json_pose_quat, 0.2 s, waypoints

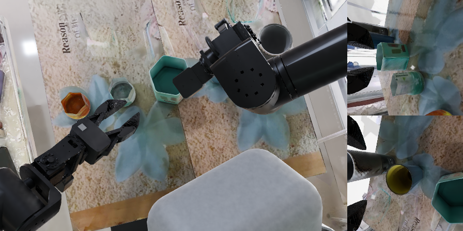R 422 -187 183, 24 -32 -92, 92 37 11, 92. L 359 96 141, 44 -68 -58, 83 55 -1, 34. Camera 152 44 1103, 17 -4 -98, -24 -97 0
{"right": {"position": [0.422, -0.187, 0.183], "rotation": [0.192, 0.559, 0.805, -0.064], "gripper": 0.092}, "left": {"position": [0.359, 0.096, 0.141], "rotation": [0.400, 0.418, 0.785, -0.220], "gripper": 0.034}}

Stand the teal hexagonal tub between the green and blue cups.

{"right": {"position": [0.422, -0.187, 0.184]}, "left": {"position": [0.367, 0.161, 0.152], "rotation": [0.402, 0.394, 0.802, -0.201], "gripper": 0.036}}
